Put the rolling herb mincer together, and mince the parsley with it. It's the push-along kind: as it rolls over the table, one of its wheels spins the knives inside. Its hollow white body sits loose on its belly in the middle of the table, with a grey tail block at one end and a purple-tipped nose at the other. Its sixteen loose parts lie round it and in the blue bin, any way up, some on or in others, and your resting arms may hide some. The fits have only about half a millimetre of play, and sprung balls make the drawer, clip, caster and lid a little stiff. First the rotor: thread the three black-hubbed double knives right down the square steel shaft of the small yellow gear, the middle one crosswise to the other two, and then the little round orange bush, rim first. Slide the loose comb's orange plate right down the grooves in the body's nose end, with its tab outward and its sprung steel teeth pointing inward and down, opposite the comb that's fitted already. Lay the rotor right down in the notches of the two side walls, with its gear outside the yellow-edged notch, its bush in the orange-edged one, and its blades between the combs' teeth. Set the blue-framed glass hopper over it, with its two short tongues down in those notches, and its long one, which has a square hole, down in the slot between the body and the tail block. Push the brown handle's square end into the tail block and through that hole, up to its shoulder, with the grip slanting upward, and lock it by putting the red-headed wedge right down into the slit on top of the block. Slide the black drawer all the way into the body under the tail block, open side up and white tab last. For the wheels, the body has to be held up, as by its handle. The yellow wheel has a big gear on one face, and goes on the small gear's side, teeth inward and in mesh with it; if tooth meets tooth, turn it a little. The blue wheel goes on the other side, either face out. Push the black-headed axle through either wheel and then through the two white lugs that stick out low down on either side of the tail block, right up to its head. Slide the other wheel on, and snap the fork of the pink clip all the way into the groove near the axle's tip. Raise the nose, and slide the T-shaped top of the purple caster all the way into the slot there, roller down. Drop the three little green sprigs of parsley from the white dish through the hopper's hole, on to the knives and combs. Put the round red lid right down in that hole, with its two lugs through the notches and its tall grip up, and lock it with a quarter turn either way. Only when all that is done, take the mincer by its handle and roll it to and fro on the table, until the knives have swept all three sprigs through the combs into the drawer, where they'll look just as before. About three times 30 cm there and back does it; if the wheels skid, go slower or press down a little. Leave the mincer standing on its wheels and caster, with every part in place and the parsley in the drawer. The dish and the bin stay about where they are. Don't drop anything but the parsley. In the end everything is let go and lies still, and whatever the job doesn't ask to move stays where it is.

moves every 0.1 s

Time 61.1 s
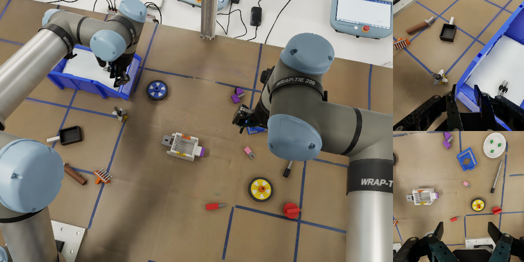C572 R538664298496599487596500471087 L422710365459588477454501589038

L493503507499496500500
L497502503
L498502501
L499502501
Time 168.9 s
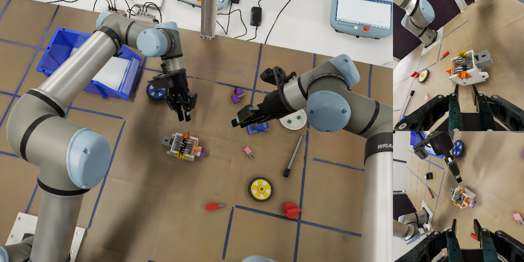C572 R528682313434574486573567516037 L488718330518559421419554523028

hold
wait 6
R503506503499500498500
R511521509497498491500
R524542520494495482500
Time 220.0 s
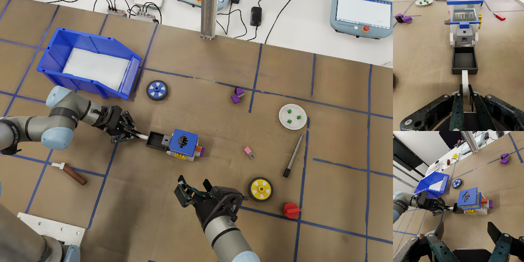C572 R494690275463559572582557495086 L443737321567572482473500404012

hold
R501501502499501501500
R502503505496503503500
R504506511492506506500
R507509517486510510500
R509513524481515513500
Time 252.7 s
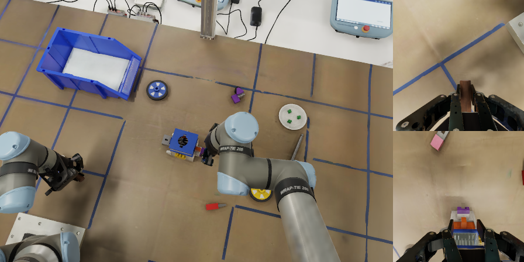C572 R506718303475597507473500404049 L393733282513599490427503432022

L526487536521558514490
L537481541524565516490
L549475543527571518490
L562468543529575520490
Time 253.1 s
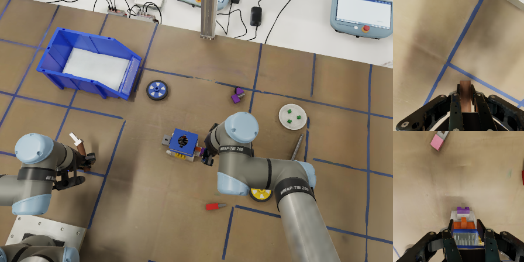C572 R506718303475597507473500404049 L400729292499600506402500479022

L576460540531578522490
L588453533532578523490
L599447524533577524490
L606443512534574524490
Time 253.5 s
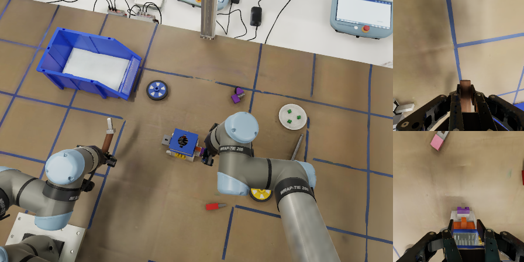C572 R506718303475597507473500404049 L420718301494593535411479540022

L610440499534570523490
L609438486534565522490
L604439475533558520490
L595442467531552518490
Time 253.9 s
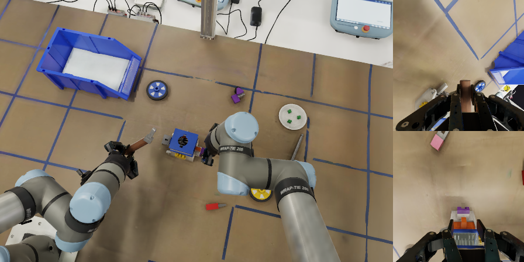C572 R506718303475597507473500404049 L446704299505579561450449570022

L584447462529544515490
L570454461525537513490
L555462465520528510490
L539472473515520507490
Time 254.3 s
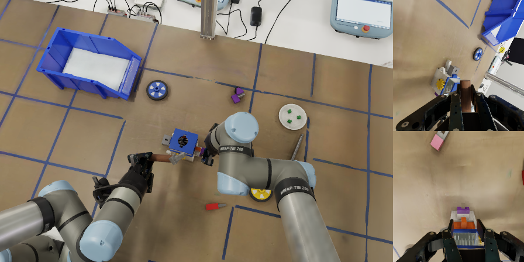C572 R506718303475597507473500404049 L464693291519566573480430569022

L524482482510513504490
L514490489506507502490
L507495495503504501490
L503498498
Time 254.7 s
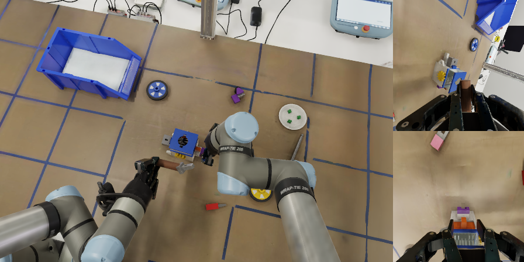C572 R506718303475597507473500404049 L469689287523562575488425566022

hold
hold
hold
hold
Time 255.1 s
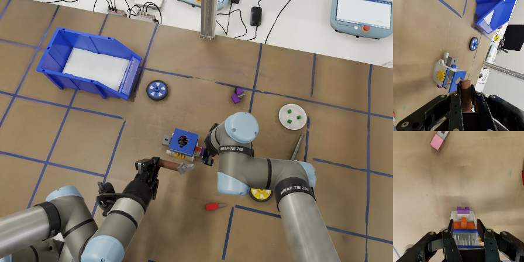C572 R506718303475597507473500404049 L469689287524562575488425565022

R499497500496501500500
R497493499493502500500
R495488498487503501500
R493483497482504501500
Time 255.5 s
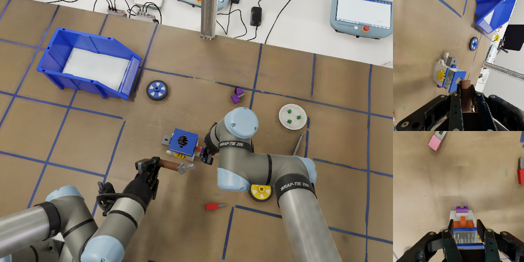C572 R505717303475597502472495404049 L469689287524562575488425565022

R493483497482504501500
R492481496480504501500
R491480496479505501500
R491481496480504501500
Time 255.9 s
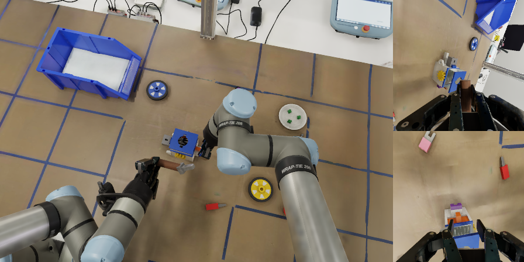C572 R503713302474596487468479408049 L469689287524562575488425565022

R491480496479505502500
R490479496479505502500
R491481497480504502500
R491480497479505502500
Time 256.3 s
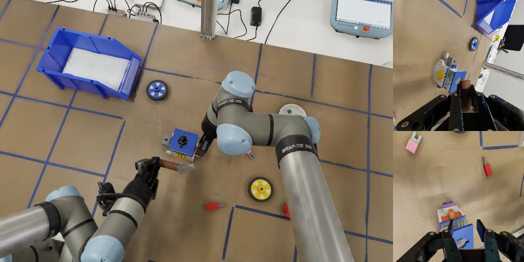C572 R501708301472592472465463414049 L469689287524562575488425565022

R491479497479505501500
R491481497480504501500
R491480496480504501500
R490479496479504501500
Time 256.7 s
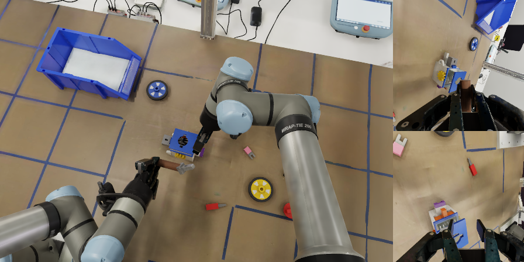C572 R499703300470585458463448423049 L469689287524562575488425565022

R491481497480504501500
R491480497479505502500
R490479497478505502500
R491481497480505502500
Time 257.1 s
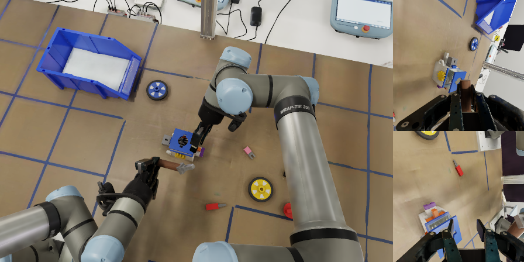C572 R497698299467576445461435435049 L469689287524562575488425565022

R491479497479505501500
R491479497479505501500
R491480497480504501500
R491480497480504501500
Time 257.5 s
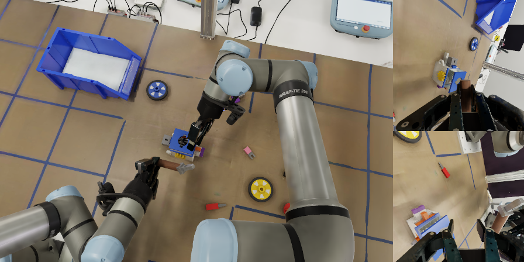C572 R495693298464565434459425448049 L469689287524562575488425565022

R490479497479504502500
R491481497480504502500
R491480497479505502500
R490479497478505501500
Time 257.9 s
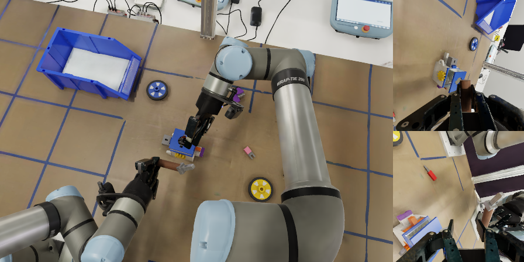C572 R493689297460553425459417463049 L469689287524562575488425565022

R491480498480505501500
R491479498479505501500
R491479498479505501500
R492481498480504501500
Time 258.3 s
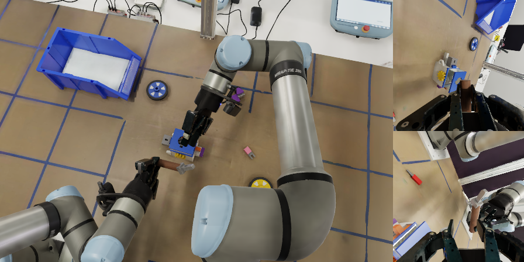C572 R491684297457539418458411480049 L469689287524562575488425565022

R493482498482504501500
R493483499483504501500
R495488499488503501500
R497492500492502501500
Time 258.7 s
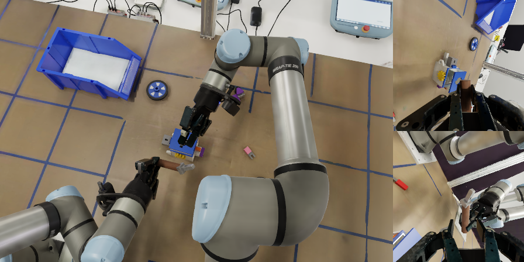C572 R489679296454527415459409494049 L469689287524562575488425565022

R498496500495501501500
R499498501
hold
hold
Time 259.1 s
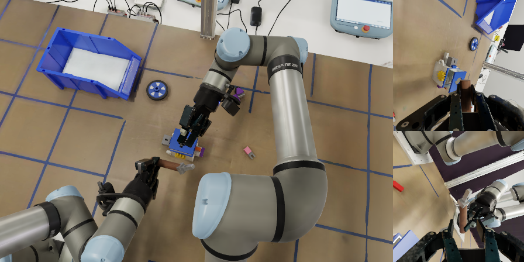C572 R489679296454524415459409497049 L469689287524562575488425565022

hold
hold
hold
hold
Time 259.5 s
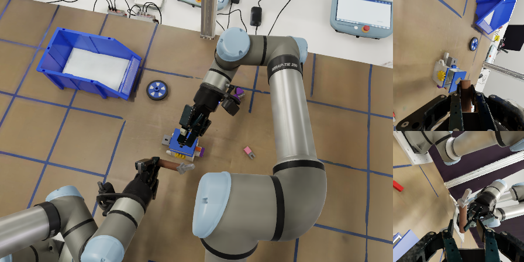C572 R489679296453523415459409497049 L469689287524562575488425565022

R498501495501500499486
R496503491501500499486
R494504487501500499486
R492503483
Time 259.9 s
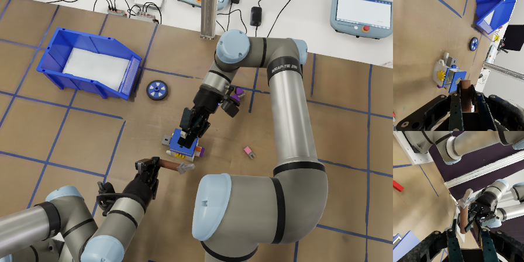C572 R488679295453524415459409497036 L469689287524562575488425565022

R490503482
R490503481
R490504481
R490504481
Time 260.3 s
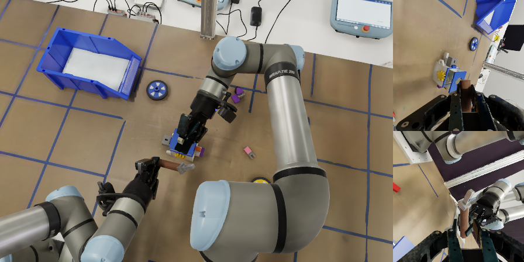C572 R486680291453524415459409497035 L469689287524562575488425565022

R492503485
R492502486
R493502487
R493502487
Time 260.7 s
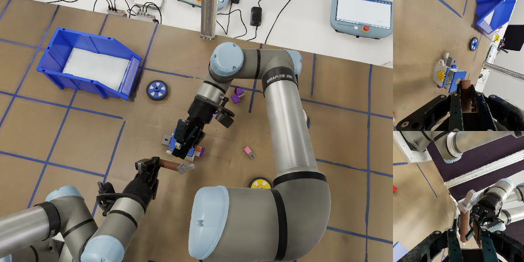C572 R484681288453524415459409497035 L469689287524562575488425565022

R493502487
R494502488
R494502489
R494502490
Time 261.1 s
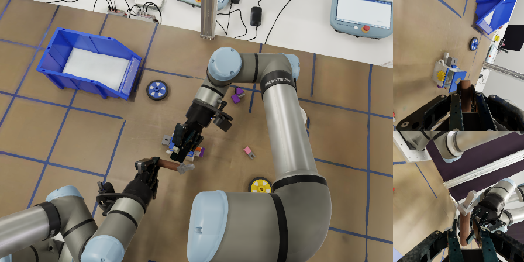C572 R483682285453524415459409497035 L469689287524562575488425565022

R494501490
R496501492
R496500493
R496500493
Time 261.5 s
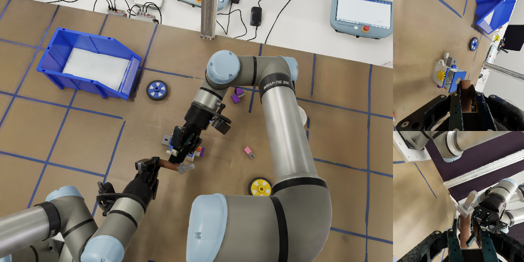C572 R482682283453524415459409497035 L469689287524562575488425565022

R496501493
R496501494
R497501494
R497500494
